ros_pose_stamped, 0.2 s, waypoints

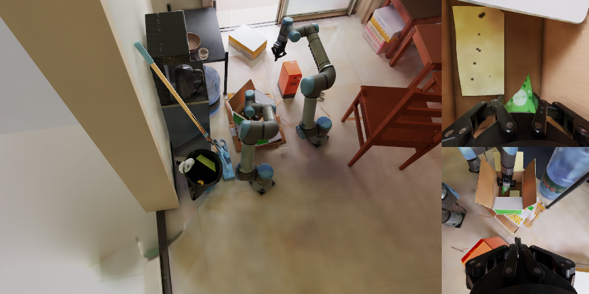R 585 -341 392, -9 27 -96, 98 20 -4, 0. L 411 34 85, -21 0 -98, -96 -19 21, 70. Camera -453 1099 2271, 35 -30 -89, -64 -76 0
right_pose: {position: {x: 0.5855, y: -0.3407, z: 0.3923}, orientation: {x: -0.628, y: -0.765, z: -0.076, w: 0.124}}
right_gripper: {position: 0.0000}
left_pose: {position: {x: 0.4113, y: 0.0344, z: 0.0845}, orientation: {x: 0.768, y: -0.631, z: -0.082, w: 0.069}}
left_gripper: {position: 0.0697}

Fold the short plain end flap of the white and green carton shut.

right_pose: {position: {x: 0.5855, y: -0.3406, z: 0.3923}, orientation: {x: -0.628, y: -0.764, z: -0.077, w: 0.126}}
left_pose: {position: {x: 0.4222, y: 0.0349, z: 0.1339}, orientation: {x: 0.768, y: -0.632, z: -0.079, w: 0.066}}
left_gripper: {position: 0.0703}
